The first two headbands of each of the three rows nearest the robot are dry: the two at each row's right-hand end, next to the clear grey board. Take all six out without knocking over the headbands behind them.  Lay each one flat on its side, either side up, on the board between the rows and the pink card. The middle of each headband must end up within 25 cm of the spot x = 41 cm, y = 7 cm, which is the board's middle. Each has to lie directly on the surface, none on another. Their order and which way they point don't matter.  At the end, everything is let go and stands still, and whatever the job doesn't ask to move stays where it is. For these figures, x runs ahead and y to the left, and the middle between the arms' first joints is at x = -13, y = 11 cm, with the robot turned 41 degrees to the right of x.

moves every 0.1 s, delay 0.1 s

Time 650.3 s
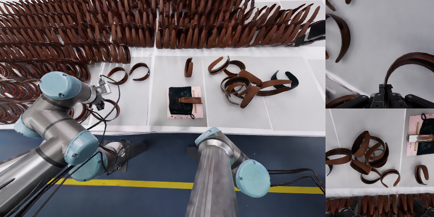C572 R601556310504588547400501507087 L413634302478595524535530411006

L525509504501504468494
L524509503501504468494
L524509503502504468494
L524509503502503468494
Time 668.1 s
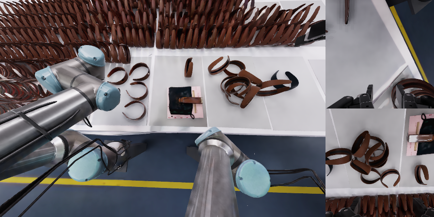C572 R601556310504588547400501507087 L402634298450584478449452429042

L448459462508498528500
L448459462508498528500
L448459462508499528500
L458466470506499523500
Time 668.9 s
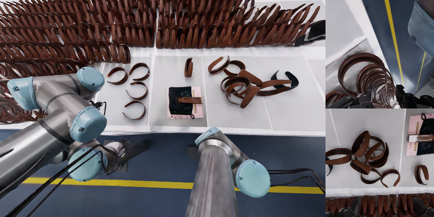C572 R601556310504588547400501507087 L381618283422560484473444422042

L497498498
L498499499
hold
hold
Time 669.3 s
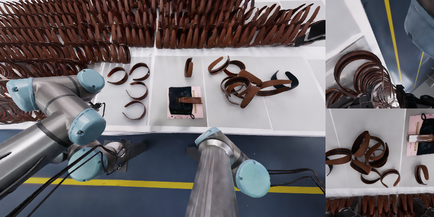C572 R601556310504588547400501507087 L380617282420558485474444421042

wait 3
L496503500
L491507499
L486510498
L483512497
L483513497
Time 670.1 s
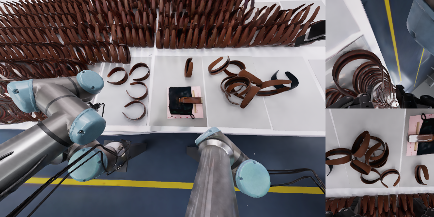C572 R601556310504588547400501507087 L378618282420558485474444421042

L482513497
L481513496
L481514496
L480514496
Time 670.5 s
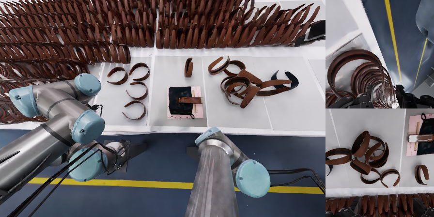C572 R601556310504588547400501507087 L374621281420558484474444421042

L482513497501500500500
L481513497
L481514497
L481514496
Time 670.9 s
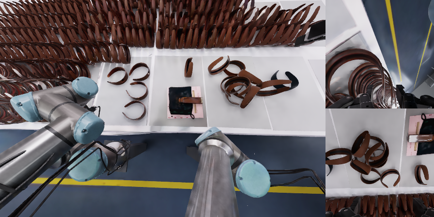C572 R601556310504588547400501507087 L369624280420558485474444421042

L483513497
L483513496500500500488
L482513497500500500488
L484512497500500499488
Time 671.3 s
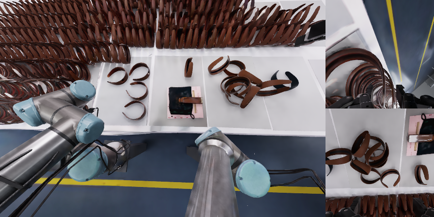C572 R601556310504588547400501507087 L365628279420558485474444421042

L486510497
L488509498500500500480
L492506498500500500470
L496503499500500500470
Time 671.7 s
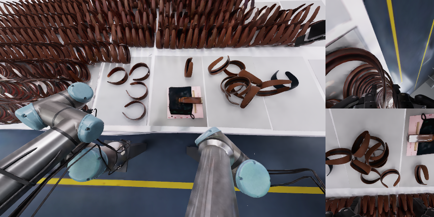C572 R601556310504588547400501507087 L361630278420559485474445421030

L498501500500500500470
L500500500500500500481
L506496501500500500493
L512492502500500500494
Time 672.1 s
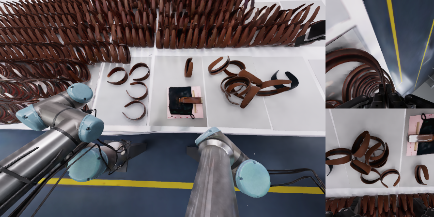C572 R601556310504588547400501507087 L361631278420558485474445421006

L523484505500500500494
L532478507
L533477507
L532477506
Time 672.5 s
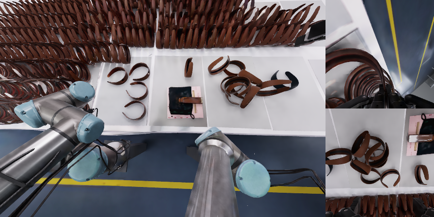C572 R601556310504588547400501507087 L365628279420558485474444421005

L524482505
L518487504
L511492503
L507495502
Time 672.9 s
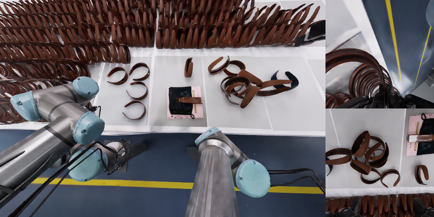C572 R601556310504588547400501507087 L371623280420558485474444421005

L504497501
L502499501
hold
hold
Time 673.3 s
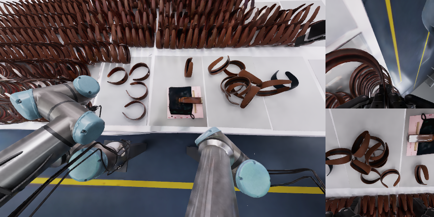C572 R601556310504588547400501507087 L372622280420558485474444421005

hold
L506499501498500494495
L511499501495501488495
L517499501493501482495
L521499501491501477495
L522502502490501474495
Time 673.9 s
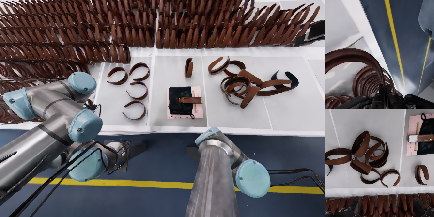C572 R601556310504588547400501507087 L375622281425564483470444423005

L523506502489502473495
L521511502489502472495
L519515502489502472495
L517518502489502472495
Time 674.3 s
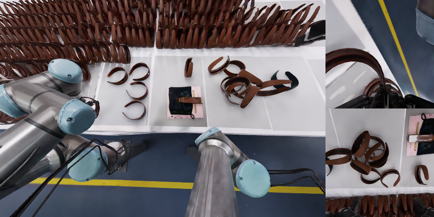C572 R601556310504588547400501507087 L380623281441577478457446428005

L515520502489502472495
L513522501489502471495
L512523501489502471495
L511523501489502471495
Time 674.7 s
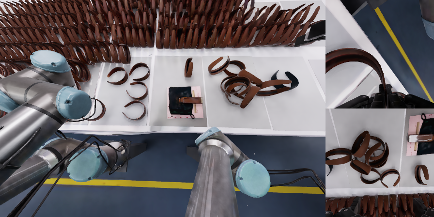C572 R601556310504588547400501507087 L384628281460587470443451434005

L510524501489501471495
L510524500488501472495
L509524500488501472495
L509524500488501472495
